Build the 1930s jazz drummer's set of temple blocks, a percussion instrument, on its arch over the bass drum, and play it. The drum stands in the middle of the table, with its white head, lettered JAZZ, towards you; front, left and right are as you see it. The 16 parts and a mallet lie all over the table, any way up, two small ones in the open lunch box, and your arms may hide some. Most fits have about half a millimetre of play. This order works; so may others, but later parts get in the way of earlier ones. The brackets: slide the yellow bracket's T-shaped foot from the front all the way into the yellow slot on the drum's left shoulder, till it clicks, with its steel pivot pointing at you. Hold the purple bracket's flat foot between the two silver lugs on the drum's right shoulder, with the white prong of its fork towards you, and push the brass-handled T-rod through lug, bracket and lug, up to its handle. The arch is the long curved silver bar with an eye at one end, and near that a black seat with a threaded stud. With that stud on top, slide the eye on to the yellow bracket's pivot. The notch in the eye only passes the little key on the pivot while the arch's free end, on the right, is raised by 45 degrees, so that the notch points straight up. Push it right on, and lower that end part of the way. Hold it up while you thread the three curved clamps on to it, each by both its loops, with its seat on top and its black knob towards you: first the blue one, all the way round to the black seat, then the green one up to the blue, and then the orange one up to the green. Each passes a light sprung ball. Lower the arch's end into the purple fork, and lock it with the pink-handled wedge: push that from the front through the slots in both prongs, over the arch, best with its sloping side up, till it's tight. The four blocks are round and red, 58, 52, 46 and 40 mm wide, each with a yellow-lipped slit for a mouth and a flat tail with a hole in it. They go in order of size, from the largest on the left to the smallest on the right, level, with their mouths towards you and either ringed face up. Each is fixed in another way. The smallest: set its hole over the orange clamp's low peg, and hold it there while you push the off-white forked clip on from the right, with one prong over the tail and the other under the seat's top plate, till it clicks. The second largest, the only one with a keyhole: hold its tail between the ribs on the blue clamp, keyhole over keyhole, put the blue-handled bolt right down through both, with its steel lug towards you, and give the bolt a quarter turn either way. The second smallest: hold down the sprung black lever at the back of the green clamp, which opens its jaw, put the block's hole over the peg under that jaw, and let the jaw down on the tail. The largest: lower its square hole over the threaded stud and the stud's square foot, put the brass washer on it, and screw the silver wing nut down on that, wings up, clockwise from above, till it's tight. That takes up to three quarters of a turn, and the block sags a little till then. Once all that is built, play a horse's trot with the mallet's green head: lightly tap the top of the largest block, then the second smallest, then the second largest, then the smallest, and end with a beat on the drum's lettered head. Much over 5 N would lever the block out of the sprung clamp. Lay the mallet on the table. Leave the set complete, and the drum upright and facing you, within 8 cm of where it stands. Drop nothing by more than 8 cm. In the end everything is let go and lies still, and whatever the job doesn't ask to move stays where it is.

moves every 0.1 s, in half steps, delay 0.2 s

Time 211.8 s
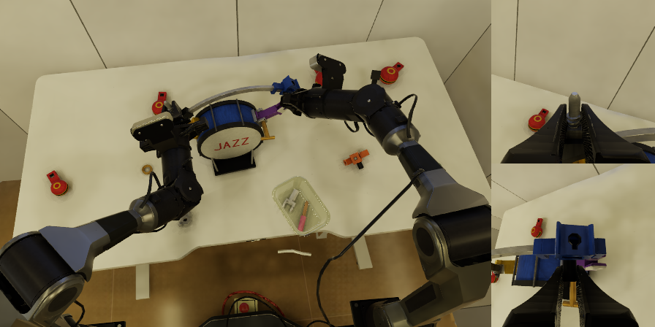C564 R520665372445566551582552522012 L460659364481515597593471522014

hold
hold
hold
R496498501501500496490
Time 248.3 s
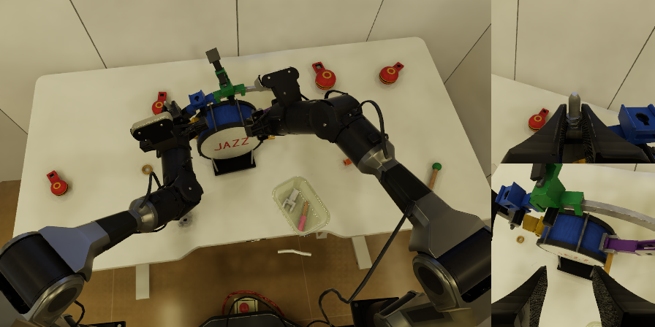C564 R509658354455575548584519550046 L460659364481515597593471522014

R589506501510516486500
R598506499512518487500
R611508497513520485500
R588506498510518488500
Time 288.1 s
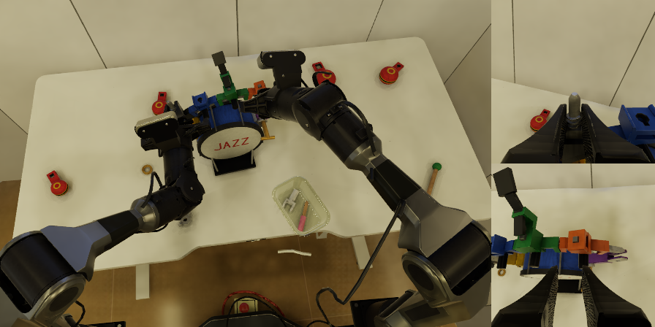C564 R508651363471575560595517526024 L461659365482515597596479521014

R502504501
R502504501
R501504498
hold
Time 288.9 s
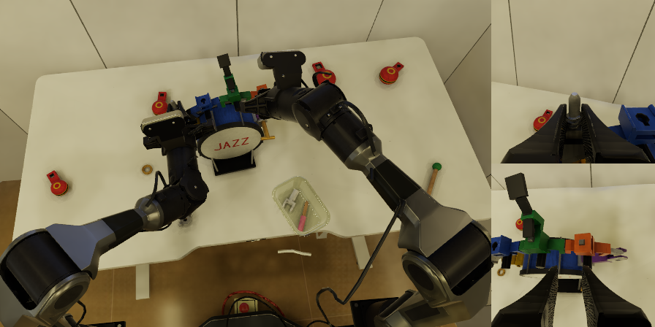C564 R509651363471575560595517525024 L462659365481516597596483521014

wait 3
L500500500499500502490
L502500501499500504490
L506502500499500510490
L508504500498500514490
L508504502497500516490
L508504502496500515490
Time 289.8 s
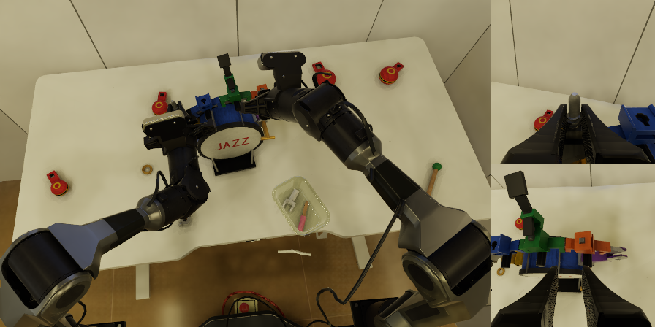C564 R509651363471575560595517525024 L462659365480515597597486522014

L508504502496500515490
L508504502496500515490
L508504502496500513490
L506504502497500512490
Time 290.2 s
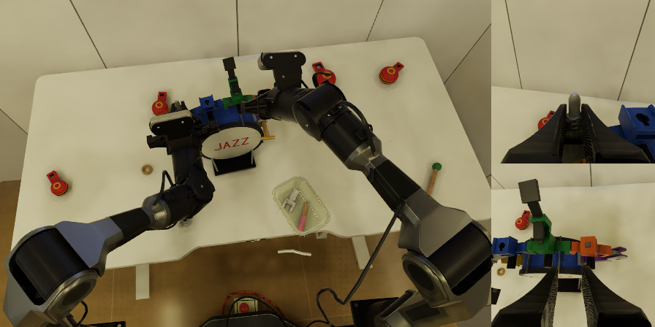C564 R509651363471575560595517525024 L464660365479516596597494522014

L502502501498500508490
hold
hold
hold
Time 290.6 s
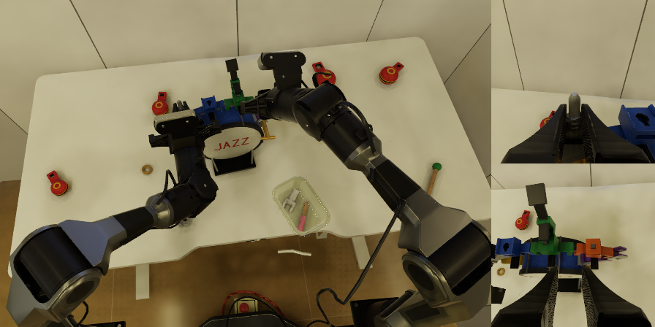C564 R509651363471575560595517525024 L464660365478516596597496523014

L502502501498500506516
L502502501498500506516
L500502500499500504512
L499494502
L498490501
L498490501
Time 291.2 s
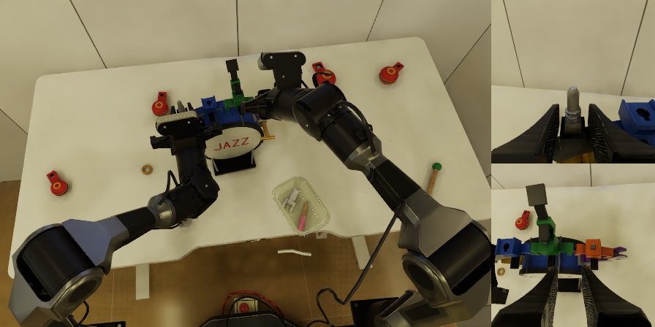C564 R509651363471575560595517525024 L465662365478517596597497523029

L499490502
L499490502
L499490502
L499490502
L499490502
L498492501
L498492501
L498492501
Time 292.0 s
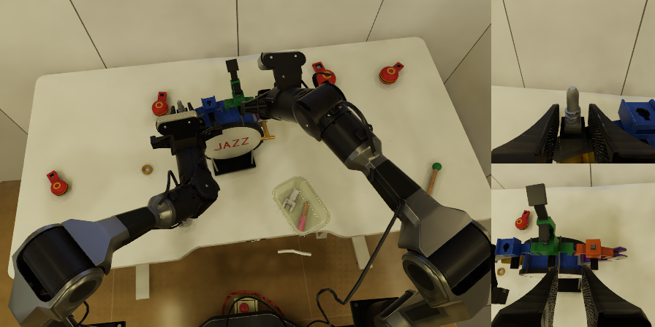C564 R509651363471575560595517525024 L465662365478518596597498523029

L498492501
L498492501
L498492501
L498494501
L498494501
L498496501
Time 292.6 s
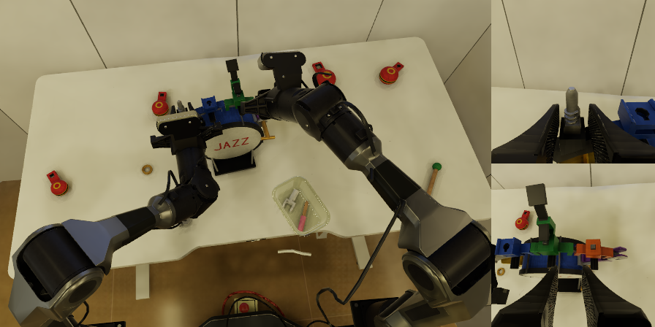C564 R509651363471575560595517525024 L465661365478517596597498523029

L496496501
L496496501
L498496501
L496496501
L496496501
L496496501
L496496501
L496496501
L496496501
L498496501
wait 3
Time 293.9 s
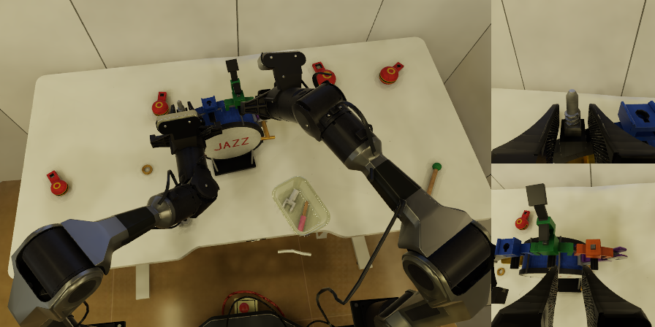C564 R509651363471575560595517525024 L465661365478517596597498523029

R507514490492502500523 L504496480
R515530475486506498523 L509494461
R524548459476512495512 L512496449
R530562446468516495500 L513502448
R530560448466514494500 L509506455
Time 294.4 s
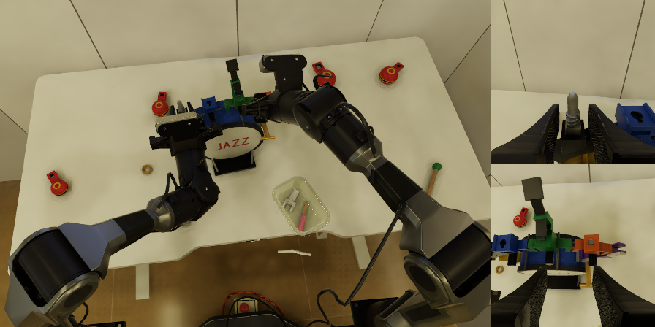C564 R511655360473578557596517522046 L466658362478515596597498523029

R530562446467514492500 L504508470
R529564442466516494500 L501512482
R527560443468514495500 L501512490
R527560441466516494500 L500512492
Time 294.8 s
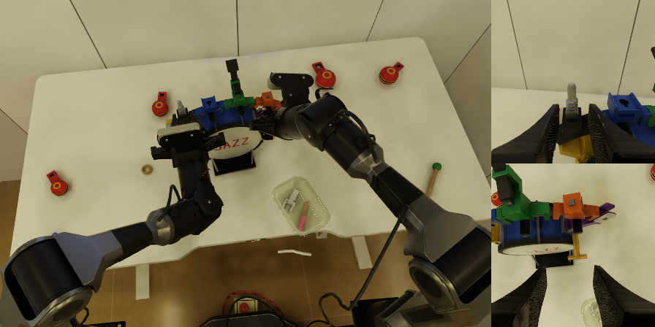C564 R516664352481587545598516511047 L467657357478515596597497523029

R530562440464516494500 L502512492
R527558441466516494500 L502512492
R528560439466516494500 L502512492
R530562440464516494500 L502512492
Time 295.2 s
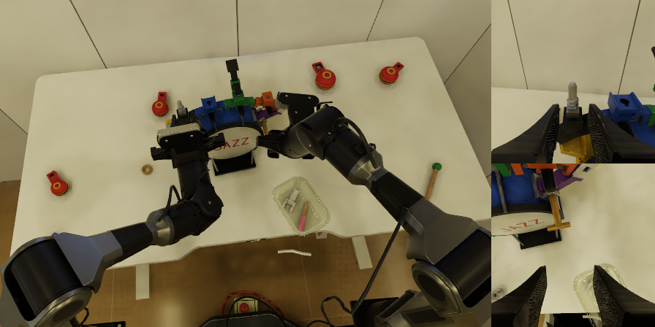C564 R520674343487594531599513500047 L467657357478515596597498523029

R531558444466516494500 L502512492
R531560442464516494500 L500510494
R534564439464518494500 L499506496
R531562442464516494500 L501504498
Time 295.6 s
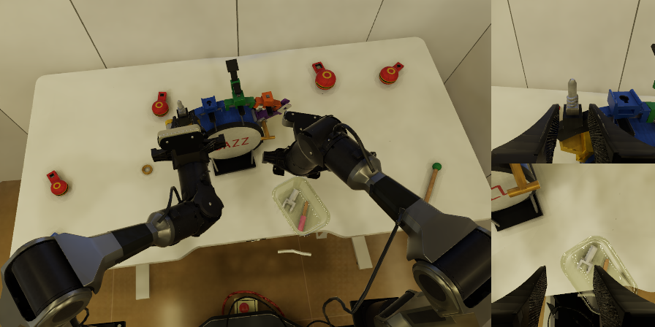C564 R525682334492598517599510491047 L467659356478516596597498523029

R531560444466516494500
R525554449469514493500
R524552453469514493500
R520546458473512494500
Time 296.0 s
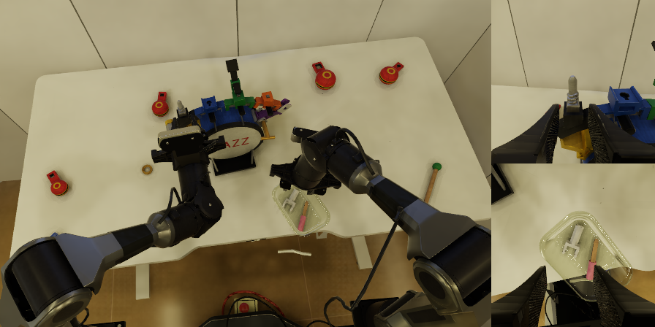C564 R529691327495600503598506482047 L467659356478516596597498523029

R519538464476510495500
R515532469478508496500
R512528472480508496500
R512524474483506495500
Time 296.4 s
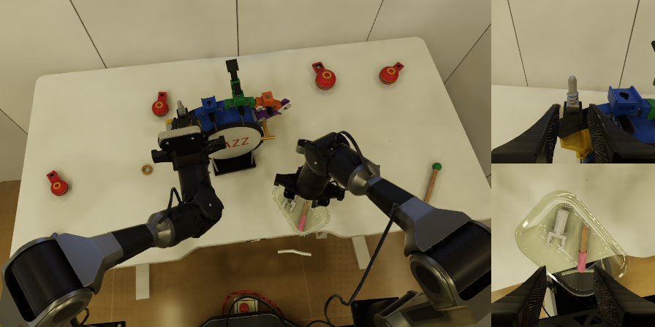C564 R532696322497600495597502477047 L467659356478516596597498523029

R512524474485506496500
R512524474485506496500
R511524476482506497500
R510520480484506497500
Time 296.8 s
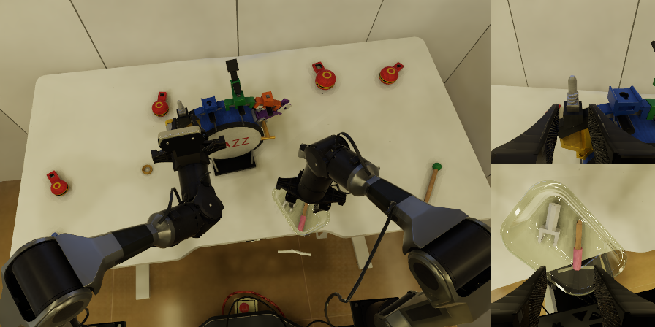C564 R533698320498600491597500476047 L467659356478516596597498523029

R507516483488504499500
R506512485488504497500
R504510487490504497500
R504510487490502497500
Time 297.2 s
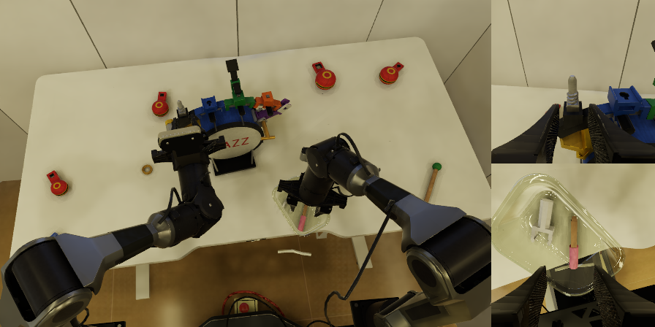C564 R534699319498599488597499474047 L467659356478516596597498523029

R504510487490502497500
R504510487490502497500
R503510488490502497500
R503510488490502497500
R504510487490502497500
R503508488490502497500
R503508488490502497500
R503508488490502497500
R503508488492502498500
R503508488492502498500
R503506490492502498500
R503506490492502498500
R503506490494502498500
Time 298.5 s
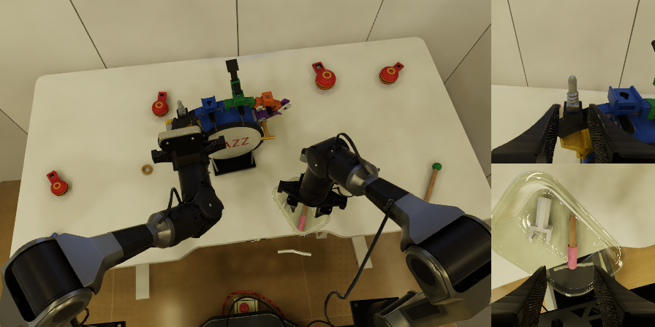C564 R534700318498599487597498474047 L467659356478516596597498523029

R502506492494502500500
R502506492494502500500
R502506492
R502506492
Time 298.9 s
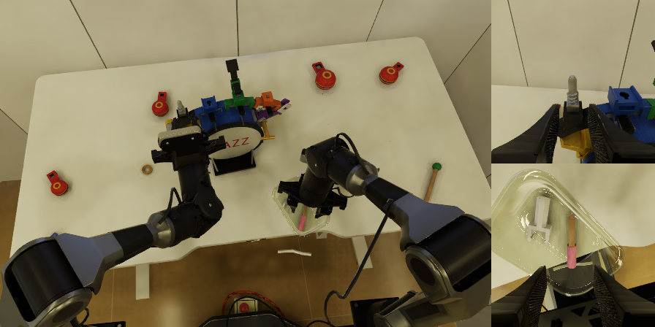C564 R534700318498599486596498473047 L467659356478516596597498523029

R502506492
R502504492
R504502495
R503502497
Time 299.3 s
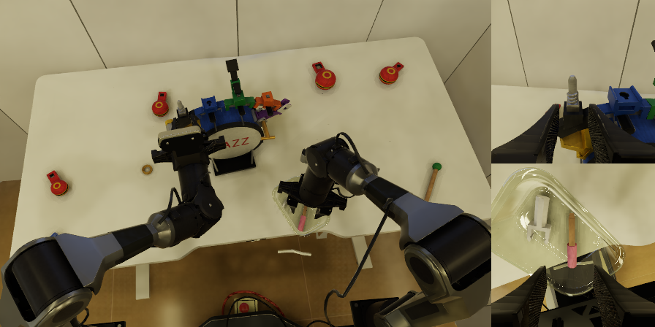C564 R534700318498599485596498473047 L467659356478516596597498523029

hold
hold
hold
R501512496500500500488
R500524494500500500488
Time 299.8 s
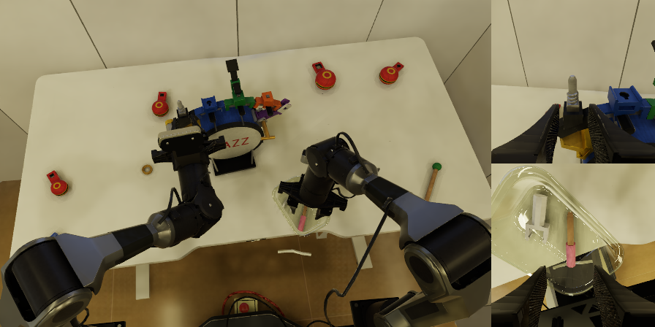C564 R534700318498599484596497472047 L467659356478516596597498523029

R497538495502500501494
R492546498
R491536502
R491532504
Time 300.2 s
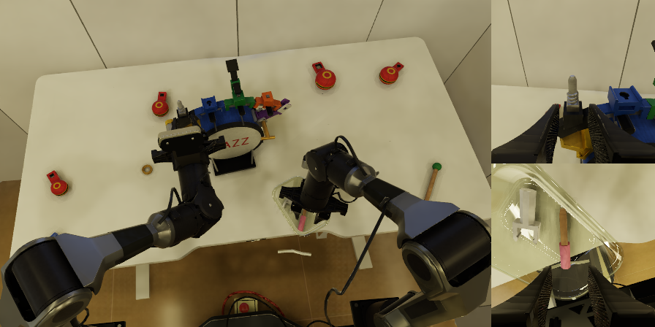C564 R535705315499598482596496472036 L467659356478516596597498523029

R491528504
R491522502
R492520500
R492518500
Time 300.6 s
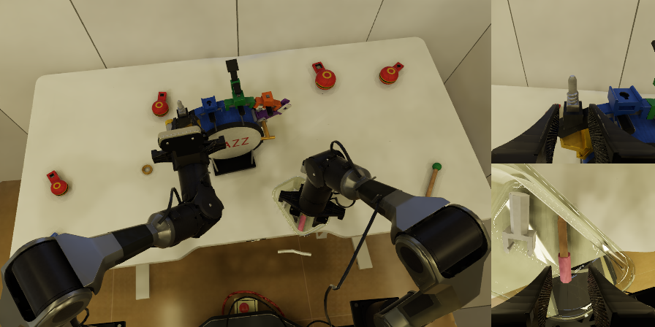C564 R535710315499598483596496471036 L467659356478516596597498523029

R492520500
R492518500
R494518498
R494520498
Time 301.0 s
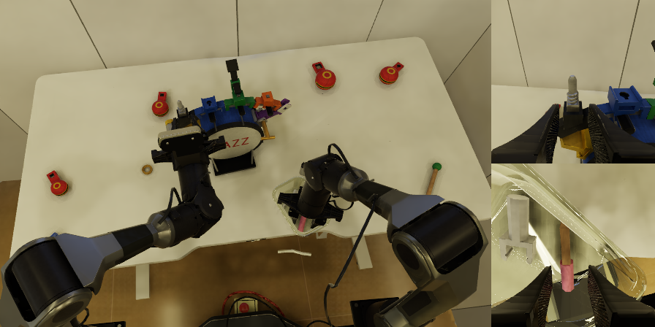C564 R535713315498599484596497471036 L467659356478516596597498523029

R494514498
R494510498
R495510496500496500465
R495510496500496500465
